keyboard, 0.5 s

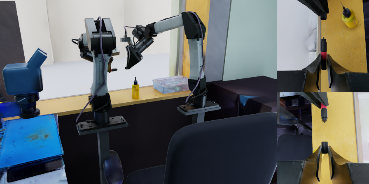R -56 291 1310, -74 59 -32, -34 8 94, 14. L -155 297 1263, 65 45 61, 31 58 -75, 12. Camera 474, 0 32 95, 100 1 0

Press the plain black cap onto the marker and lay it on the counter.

R> x14 L> r1 w1 x12
